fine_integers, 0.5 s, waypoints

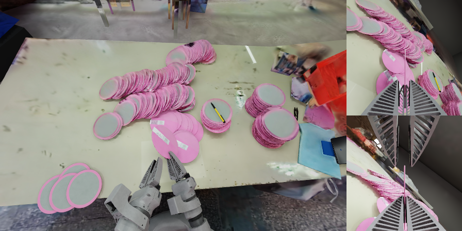R 636 -52 157, 97 25 5, 15 -71 68, 3. L 602 4 220, 79 -32 -52, 16 -72 68, 21. Base. Camera 521 -37 777, 44 -8 -89, -14 -99 2
63611,-5219,15730,17021,9433,19872,251,60223,371,22015,22375,6098,10312,2092,0,0,0

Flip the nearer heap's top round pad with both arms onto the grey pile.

63537,-5080,15635,17038,9434,19890,0,62002,-857,20710,22335,6083,10204,2200,-5,-1,6
